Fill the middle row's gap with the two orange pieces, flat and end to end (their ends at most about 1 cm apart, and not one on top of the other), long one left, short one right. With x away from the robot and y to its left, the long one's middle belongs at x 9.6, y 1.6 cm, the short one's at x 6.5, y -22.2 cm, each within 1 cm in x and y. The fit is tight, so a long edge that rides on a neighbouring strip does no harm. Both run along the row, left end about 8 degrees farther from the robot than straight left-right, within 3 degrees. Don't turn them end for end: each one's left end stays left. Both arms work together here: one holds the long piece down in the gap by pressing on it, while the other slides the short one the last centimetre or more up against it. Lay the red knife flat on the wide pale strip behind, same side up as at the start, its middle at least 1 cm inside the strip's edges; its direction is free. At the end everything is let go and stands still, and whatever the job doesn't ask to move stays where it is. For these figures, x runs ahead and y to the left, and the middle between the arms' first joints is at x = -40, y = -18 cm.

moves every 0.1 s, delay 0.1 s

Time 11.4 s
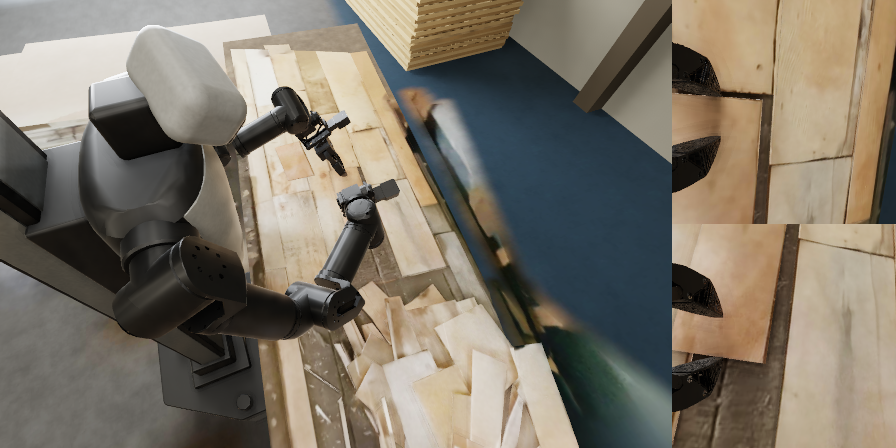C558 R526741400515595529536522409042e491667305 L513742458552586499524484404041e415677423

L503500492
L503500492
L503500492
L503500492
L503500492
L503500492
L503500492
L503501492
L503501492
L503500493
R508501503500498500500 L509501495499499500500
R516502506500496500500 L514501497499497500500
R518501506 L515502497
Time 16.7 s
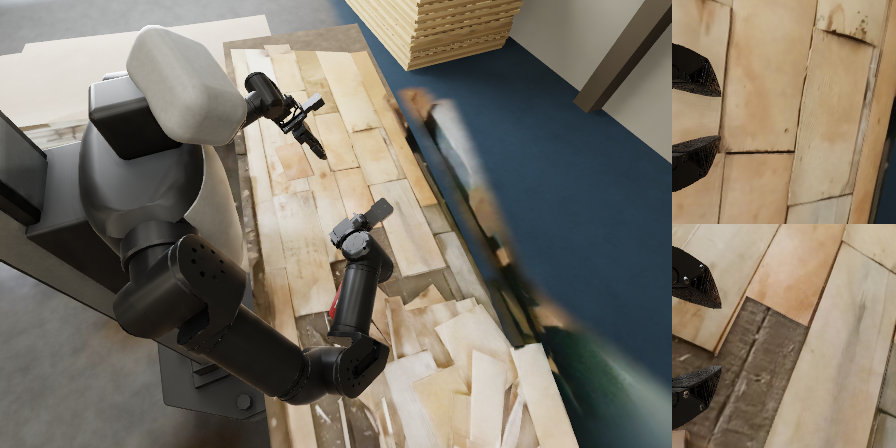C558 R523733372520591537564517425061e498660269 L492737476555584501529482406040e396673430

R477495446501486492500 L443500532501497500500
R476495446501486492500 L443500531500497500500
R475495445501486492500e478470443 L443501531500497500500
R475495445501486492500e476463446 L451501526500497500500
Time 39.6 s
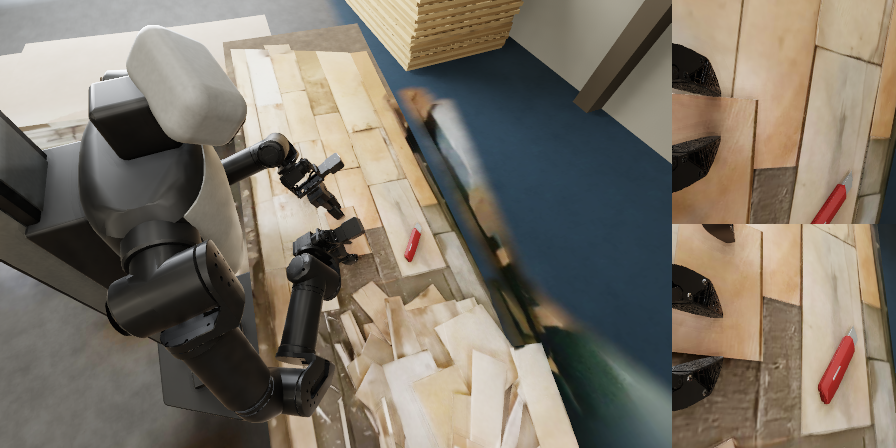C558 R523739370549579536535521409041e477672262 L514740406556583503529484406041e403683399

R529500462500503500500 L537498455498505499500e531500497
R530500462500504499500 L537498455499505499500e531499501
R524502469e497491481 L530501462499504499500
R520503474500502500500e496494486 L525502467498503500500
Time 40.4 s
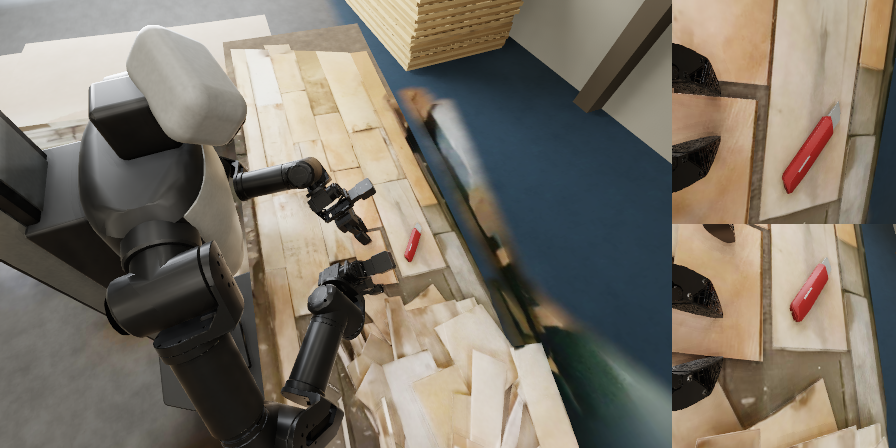C558 R539740349552579533529520406041e478665250 L533742386556583500523484404041e419682397

L501499493
L501498493
L501498493
L501498493
L501498493
L501498493
L501498493
L501498493
L501498493
L501498493
L501498493
R506501503500499500500 L508499495
R514502504500498500500 L515499496498499500500
R515502505 L516499497
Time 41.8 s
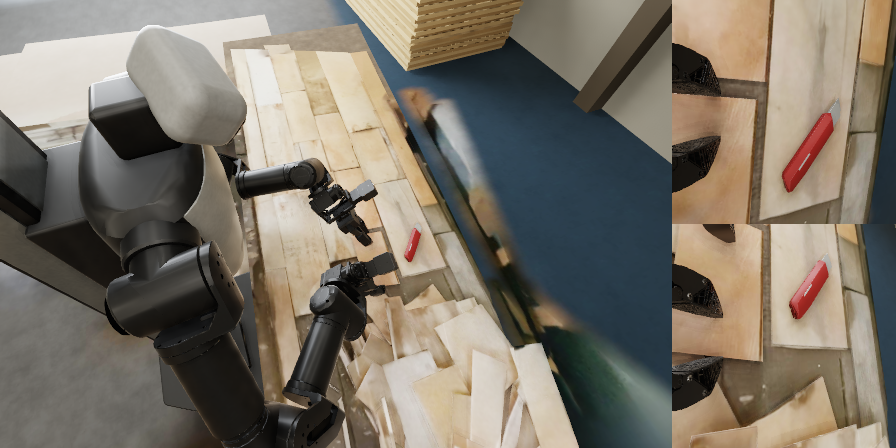C558 R541741349551579533530520407041e479665250 L535743386556583500523484404041e421681399

R512502504 L513500496e511496515
R505504504 L508502496e506497520
R501505504 L503504496
R499503502 L500502494
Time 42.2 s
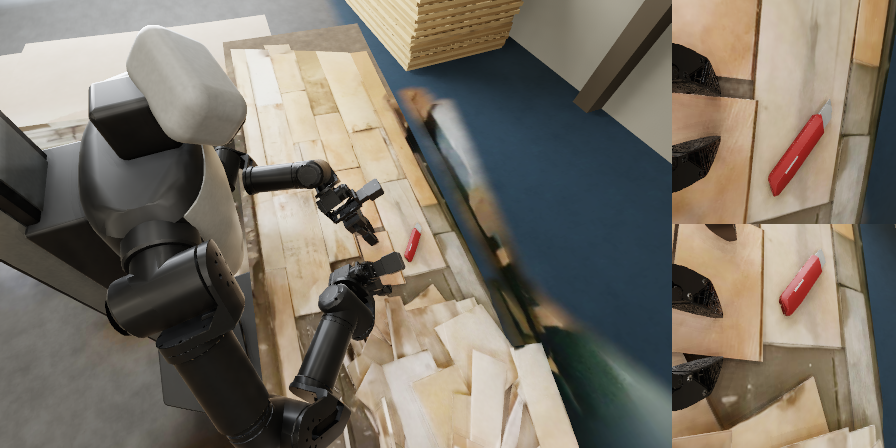C558 R545743350551579533530520407041e481665252 L538744387556583500524484404041e425680403

R499501502 L500500494
R499501499 L500499497e500497517
R500501496 L499499501e500496523
R501500491
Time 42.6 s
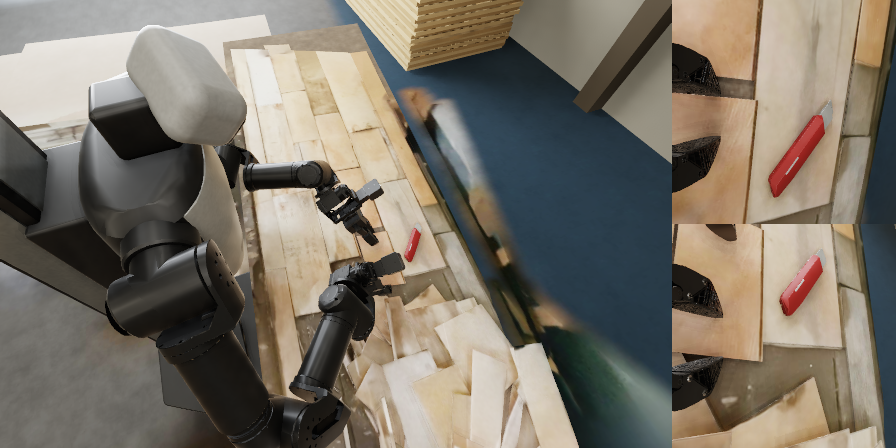C558 R545743350551579534530520407042e481665252 L538744387556583499524483405041e425680406

R502500487 L500499501
R503500488 L501497501
R503499491 L501496503e502497513
R503499494 L501497504e501497513
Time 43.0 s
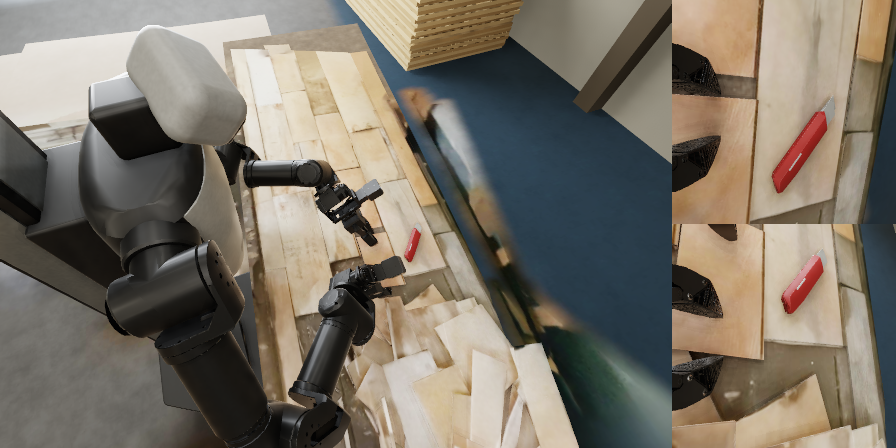C558 R544742348550579535531522407041e480664250 L538743385556583497523481405041e425679409

R503500494 L501499506
R504501493 L501500504
R504501493 L501500504
R504501493 L501500504
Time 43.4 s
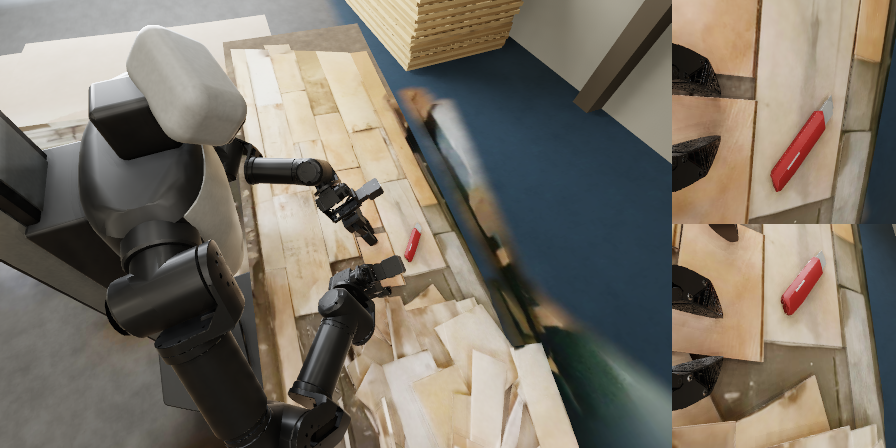C558 R544741348550579536531522408041e480664249 L538743386556583498523482404040e425678412

R504502493 L501499504
R504502493 L501499504
R503501495 L501499504
R503501495 L501499504
R503501495 L501499504
R503501495 L501499503
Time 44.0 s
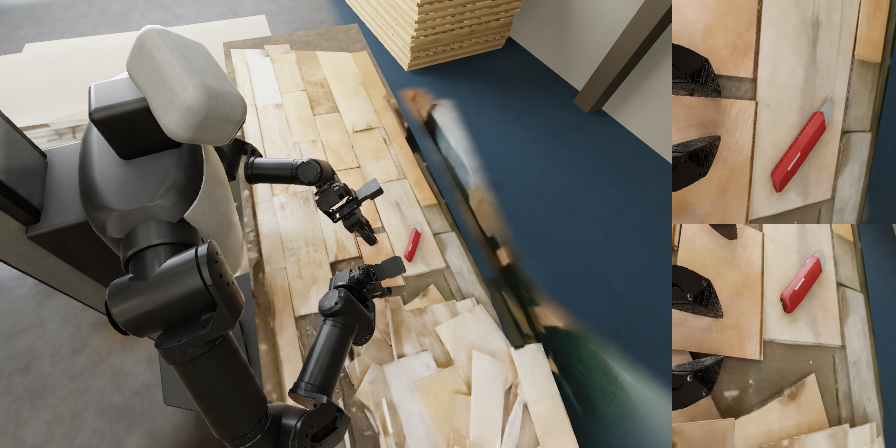C558 R544741348550579535531521407041e480664249 L538743386556583498523482404040e425678412

R503502495 L501500503
R502501497 L501500502
R501501498
hold
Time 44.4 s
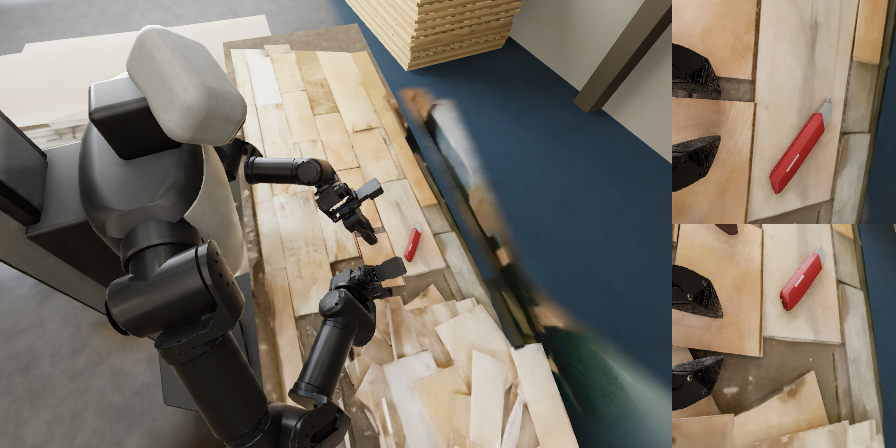C558 R545742347551579534531521407041e481663249 L538743387556583499523483404040e425678412

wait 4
R504503499 L500493500
R506505500500499500500 L500487500
R504505502 L495487517503501500500
R501504503 L490490534506501501500e495494523
R498503502 L485497551509500503500e492492529
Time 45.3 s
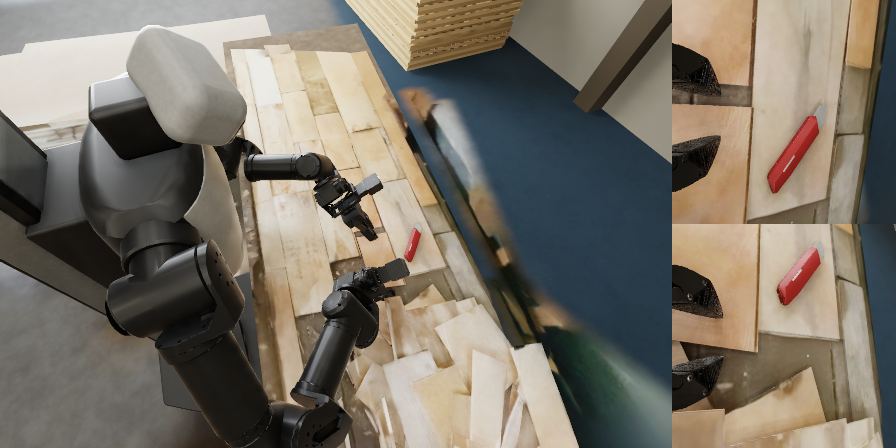C558 R547743347551579534531520407041e481663250 L536738393555583501523486404040e424677416

R497503501 L484501555510500503500
R497503501 L485506549508500503500
R497503501 L487510542507500502500
R497503501 L492513523504500501500
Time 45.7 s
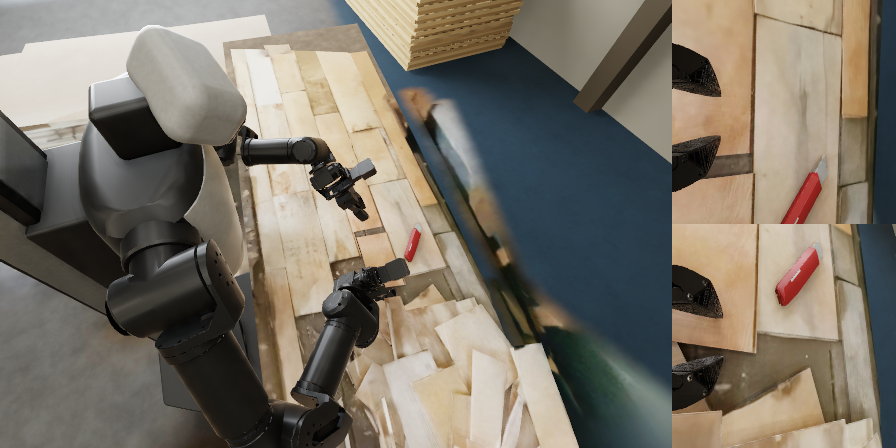C558 R548743347551579535531520407041e481664250 L531740413552584511523499403040e421675424

R497503500 L496515506
R497503500 L497513497
R497503500 L497510498
R497503500 L498507498
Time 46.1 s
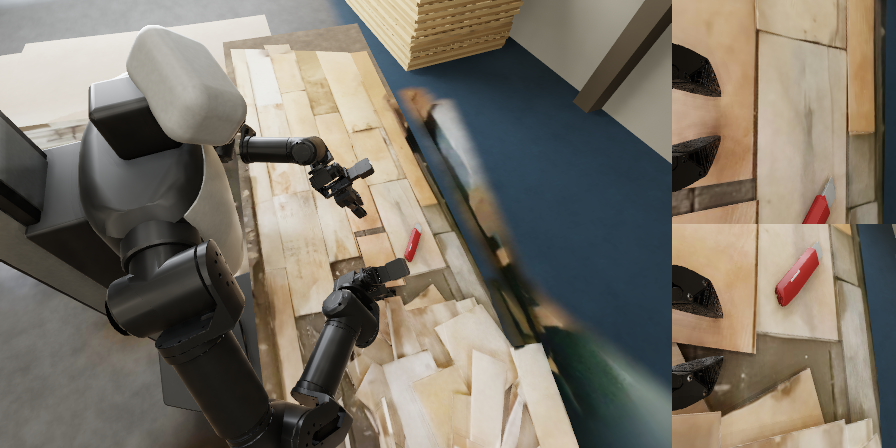C558 R548743347551578535531521407041e481664250 L530744415552584513523500403040e420674426

R496503500 L498506498
R496503500 L498504498
R497503500 L497504498
R497503500 L497504498
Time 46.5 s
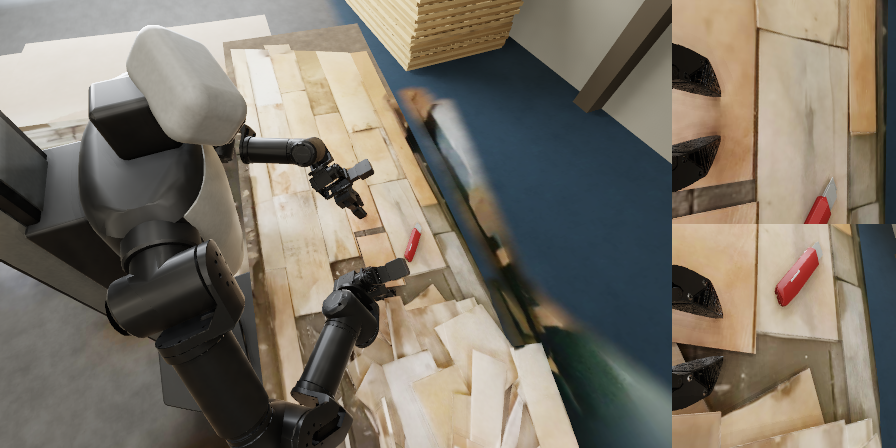C558 R548743347551578535531521407041e481664250 L530745415553584513523500403040e420674426

R496503500 L497504498
R496503500 L497504498
R497503500 L497504498
R497503500 L497504498
R496503500 L497504498
R496503500 L497504498
R497503500 L497504498
R497503500 L497504498
R496503500 L497504498
R496503500 L497504498
R496501501 L497504498
R496500502 L497504498
R495500507 L497504498
R494500513 L497504498
R494500515 L497504498
R495500514 L497504498
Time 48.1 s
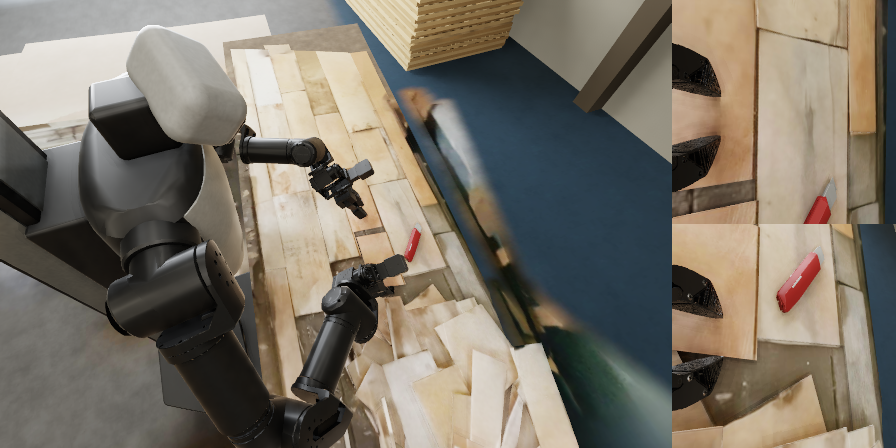C558 R546743350551579534531520407041e481665252 L530745415553584513523500403040e420674426

R496500512 L497504498
R496500512 L497504498
R497500509 L497504498
R497500508 L497504498
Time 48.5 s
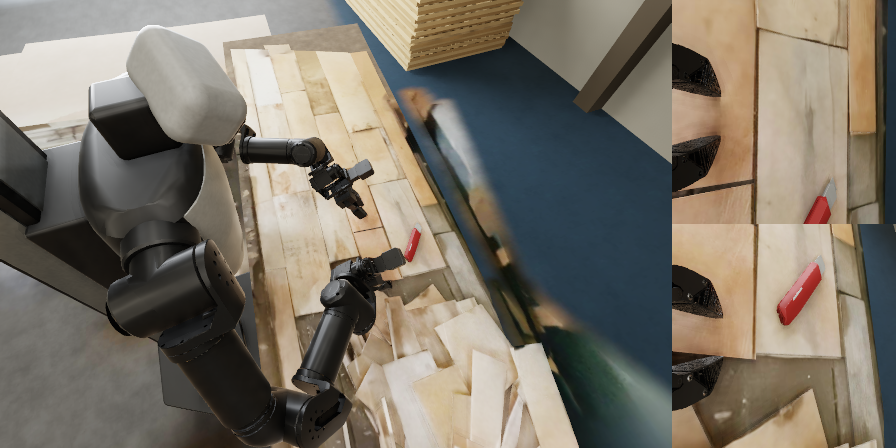C558 R545743355551579535531521407041e482667255 L530745415553584513523500403040e420674426

R498500505 L497504498
R498500504 L497504498
R498500502 L497504498
R498500502 L497504498
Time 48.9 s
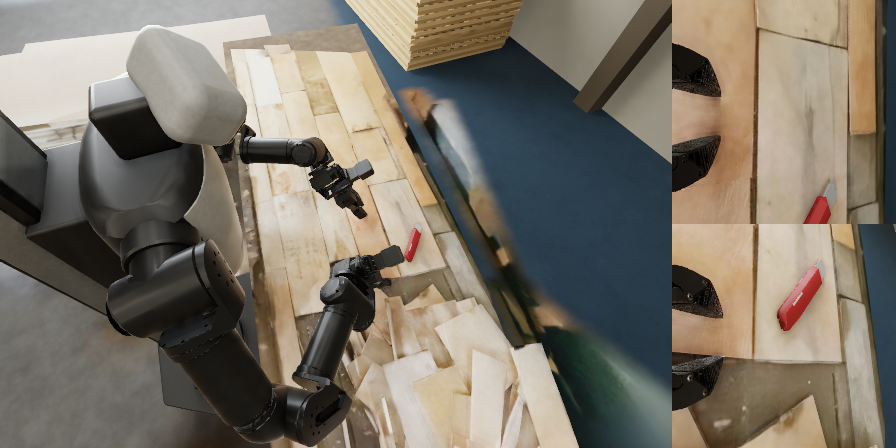C558 R545743356551579534531520407041e482667256 L530745415553584513523500403040e420674426

R498500502 L497504498
R498500502 L497504498
R498500502 L497504498
R498500502 L497504498
R498500502 L497504498
R499500502 L497504498
L497504498
L497504498
L497504498
L497504498
L497504498
R499499497 L497504498
R500498493 L497504497
R501493493 L497499497
R504487494 L497494498
R501474491 L492484501
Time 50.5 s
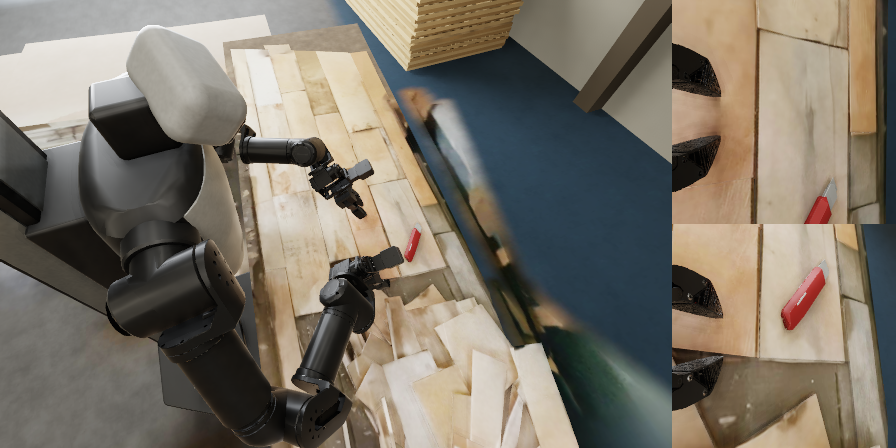C558 R544741354550580535532521407041e482665253 L530744415552585513523500403040e419674427

R497465486 L489476505
R492458479 L478472515
R487454474 L469469520
R488460476 L464468524
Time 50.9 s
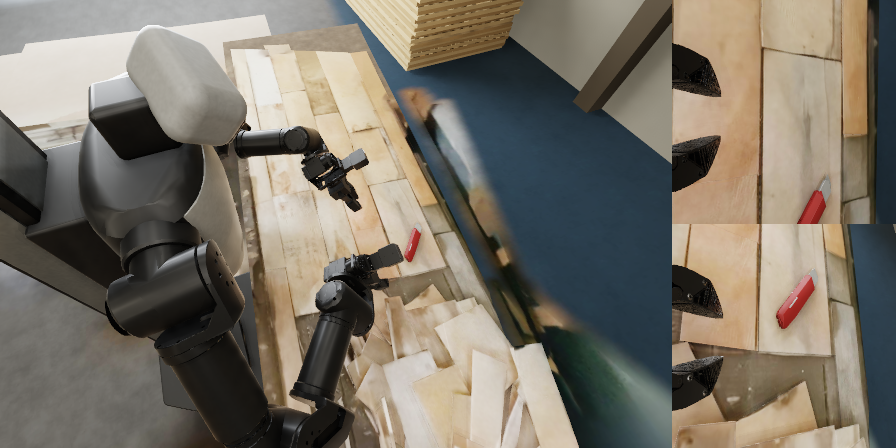C558 R539726347550580535531521407041e481660245 L522733419552585512523500403040e414673430

R491467481e492485478 L464468524e469494512
R496481489e493494489 L470474521e475494510
R502492496 L476479517
R503498498 L486489509
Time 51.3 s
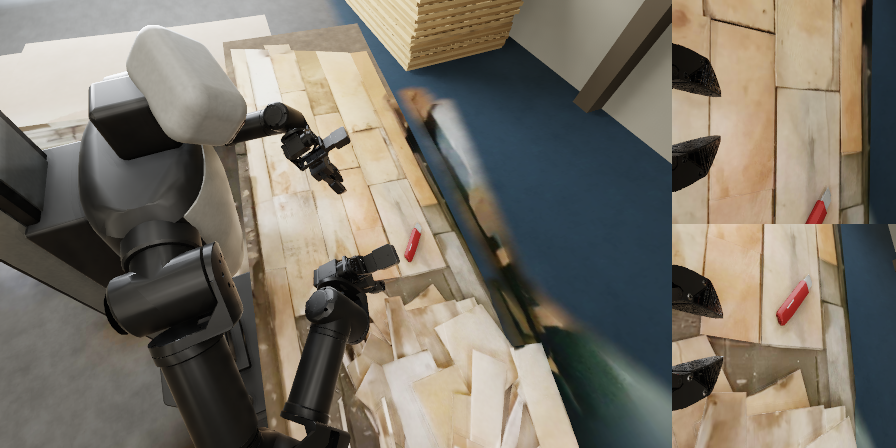C558 R536719343550579535532521408041e479656239 L511722426552585512523500403040e404671435

R503498498 L495497504
R503498498 L498501499
R503497498 L498501499
R504497498 L498501499
R504497498
R504497498
R504497499
R504497498
R503498499
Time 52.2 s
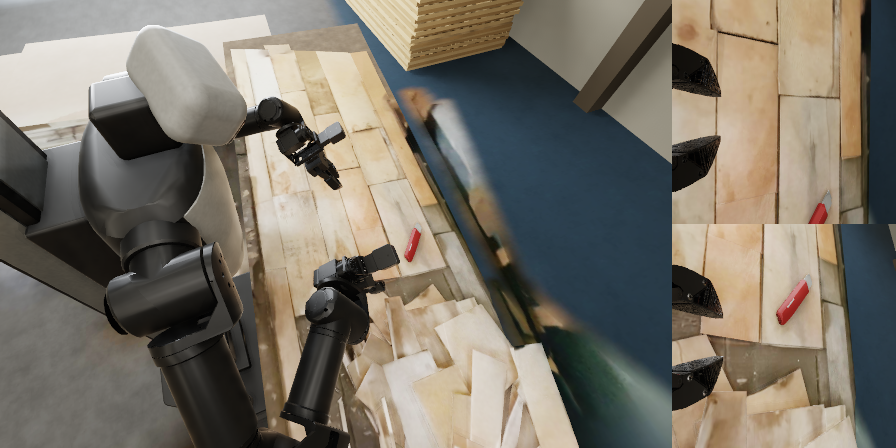C558 R536718343550579535532521407041e479656239 L508721428552585512523500403040e402670436

R502498499
R502498499
R502498499
R502498499
R502498499
R502499499
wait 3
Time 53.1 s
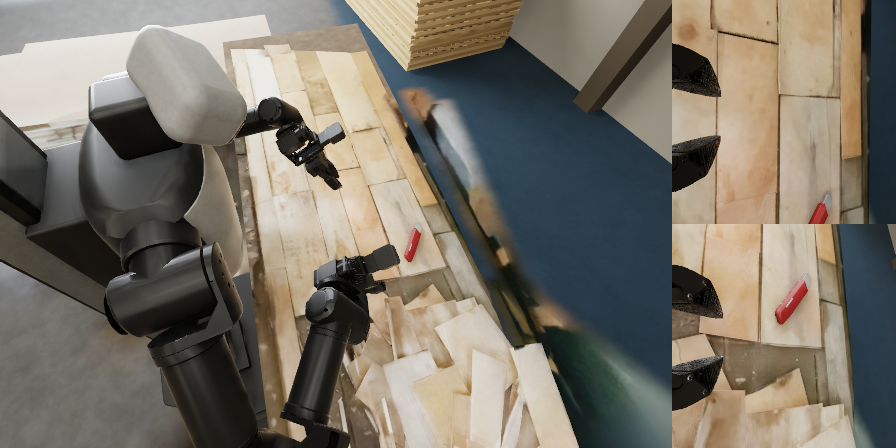C558 R536718342550579535531521407041e479656238 L508721428552585512523500403040e402670436

hold
hold
hold
hold
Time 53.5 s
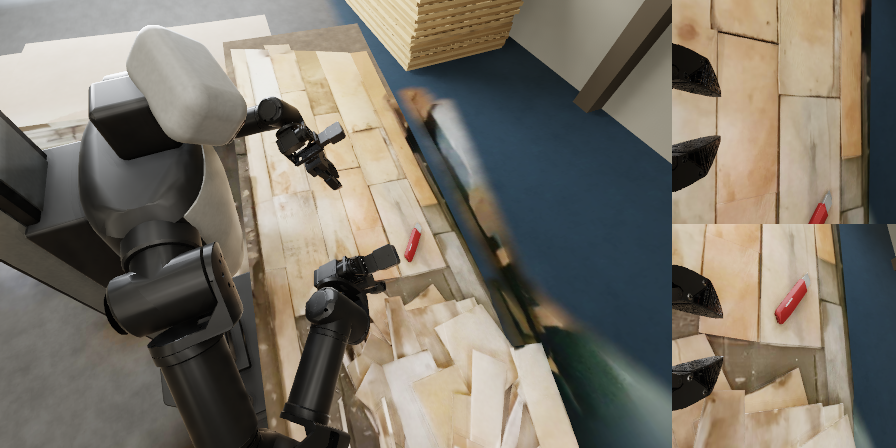C558 R536718342550579535531521407041e479655238 L508721428552585512523500403040e402670436

hold
hold
hold
hold
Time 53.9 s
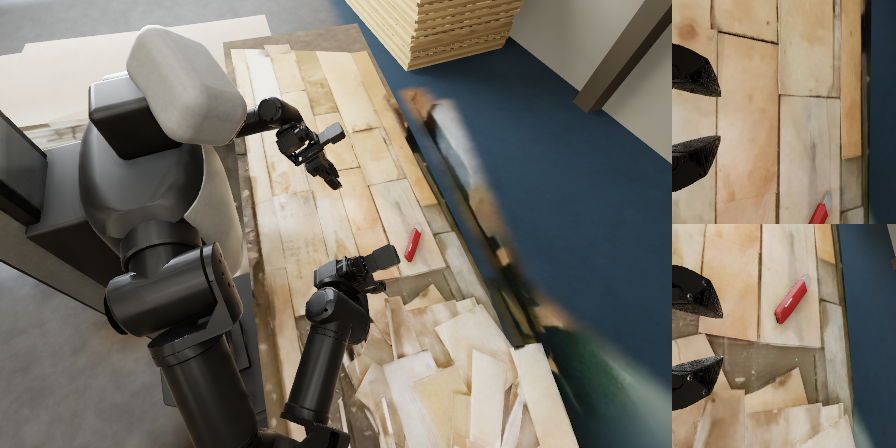C558 R536718342551579535531521407041e479655238 L508721428552585512523500403040e402670436

done
